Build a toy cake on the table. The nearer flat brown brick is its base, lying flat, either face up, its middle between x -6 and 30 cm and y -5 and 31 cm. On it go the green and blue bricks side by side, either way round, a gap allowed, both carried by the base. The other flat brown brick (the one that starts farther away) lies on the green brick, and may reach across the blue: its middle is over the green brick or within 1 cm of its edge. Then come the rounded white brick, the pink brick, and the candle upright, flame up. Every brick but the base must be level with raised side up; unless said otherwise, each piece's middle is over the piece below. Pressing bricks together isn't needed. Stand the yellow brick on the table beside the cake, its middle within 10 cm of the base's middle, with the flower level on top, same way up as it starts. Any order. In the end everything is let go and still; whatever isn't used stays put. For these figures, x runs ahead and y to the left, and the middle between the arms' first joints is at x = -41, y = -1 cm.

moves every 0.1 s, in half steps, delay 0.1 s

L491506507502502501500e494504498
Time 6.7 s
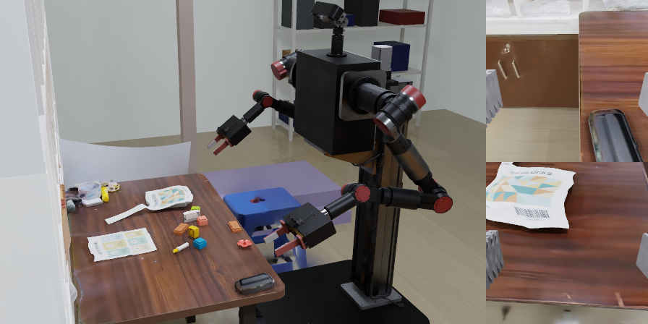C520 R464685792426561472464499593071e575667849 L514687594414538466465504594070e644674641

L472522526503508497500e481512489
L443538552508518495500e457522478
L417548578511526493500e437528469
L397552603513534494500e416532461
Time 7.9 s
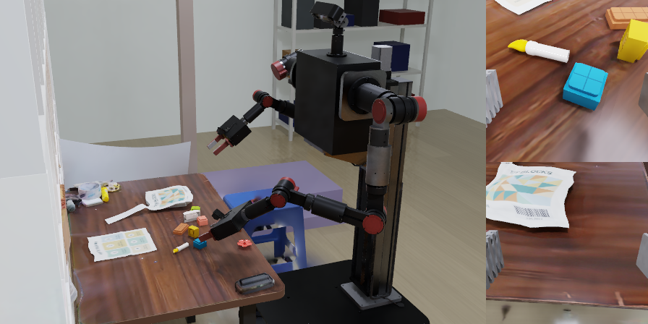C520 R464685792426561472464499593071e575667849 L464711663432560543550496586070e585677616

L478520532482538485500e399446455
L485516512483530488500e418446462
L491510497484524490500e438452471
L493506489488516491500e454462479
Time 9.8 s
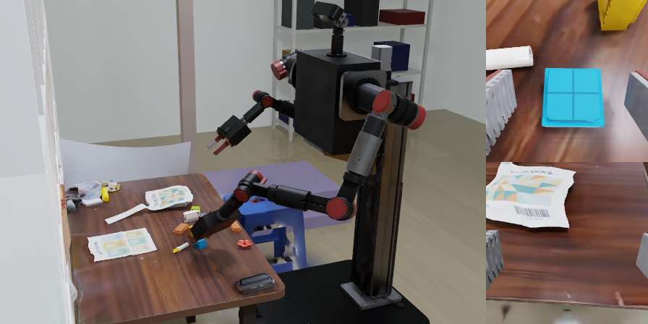C520 R464685792426561472464499593071e575667849 L460720666453574548572501569056e562664608

L499510502
L499508504
L499506502500500500466
L500502500500500500466
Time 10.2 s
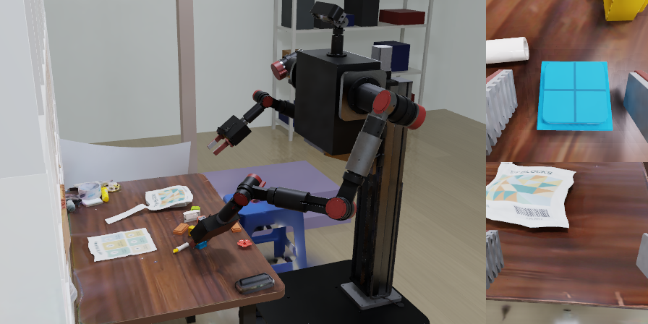C520 R464685792426561472464499593071e575667849 L459723667453574548572501570045e562665609

L500500500500500500476
L500500500500500500488
L500500500500500500490
L500500500500500500490
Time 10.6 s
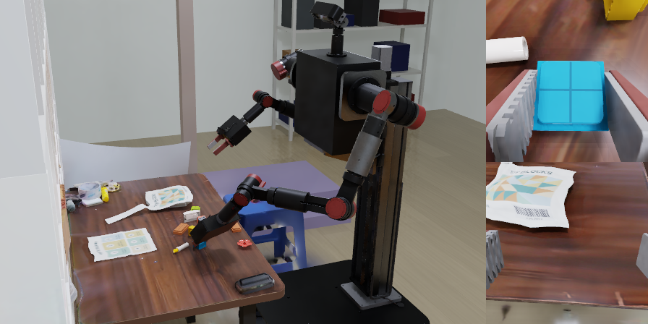C520 R464685792426561472464499593071e575667849 L459723667453574548572501570031e562665609

L500500500500500500490
L500484500
L500468500
L500446500
L498426499
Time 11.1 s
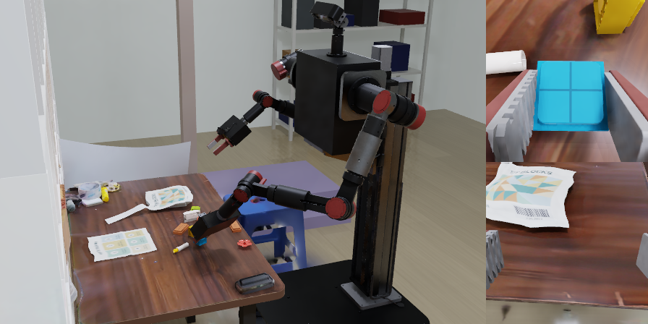C520 R464685792426561472464499593071e575667849 L460716668453574548572500570031e561663607

L498418499501516504490
L500416500501532509490
L499450497502520505490
L498486499
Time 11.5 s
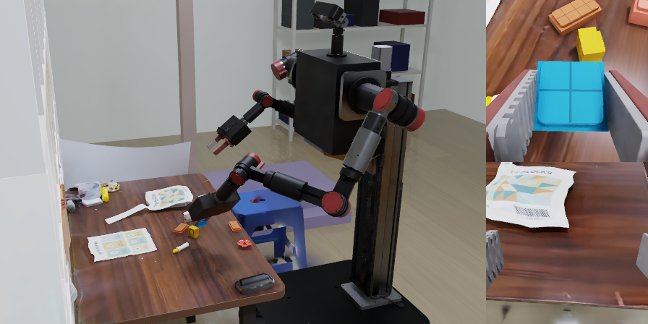C520 R464685792426561472464499593071e575667849 L459700668457572555581503559031e558658603

hold
hold
hold
L532518535498514506490e514510497
L611556612501546515490e539526491
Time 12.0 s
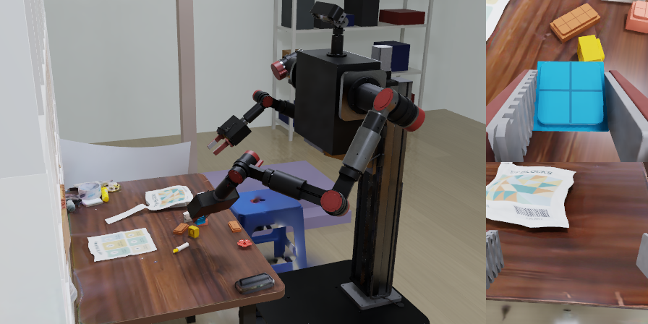C520 R464685792426561472464499593071e575667849 L462702670459572556583504555031e560659602

L685578664506568519490e558536487
L666556630509554512490e548528490
L580524554506522502490e523512495
L514504507
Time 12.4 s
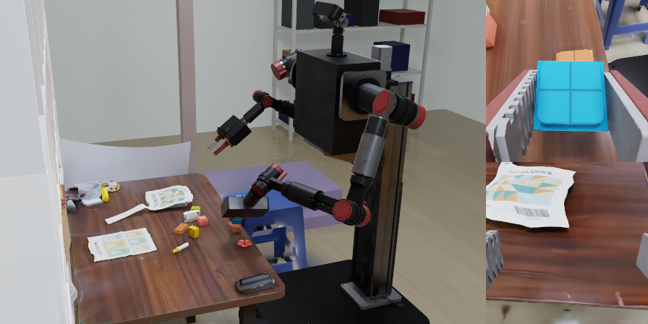C520 R464685792426561472464499593071e575667849 L491714695476566571597511523031e567663600

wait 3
L499504502
L499508502
L500508500e518526526
L500508500e522532533
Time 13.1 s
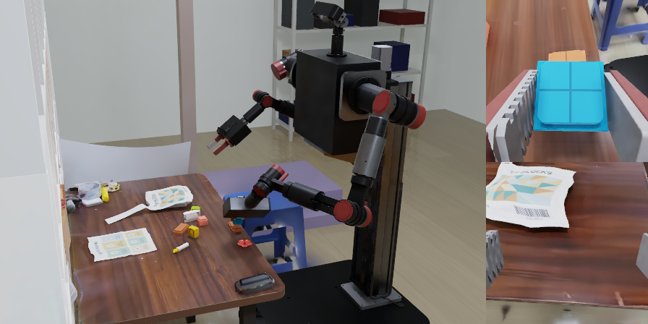C520 R464685792426561472464499593071e575667849 L491715694475566571597512523031e568664601

L501508504
L501508504
L500508500
L500506500e515518524
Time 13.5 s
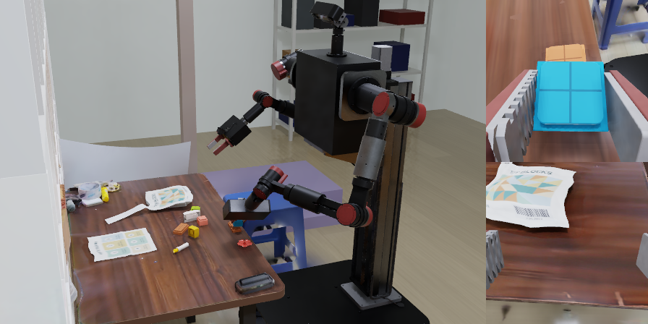C520 R464685792426561472464499593071e575667849 L491716695476566571597511523031e570668605

L500506500e517522530
L499508502
L501508503
hold
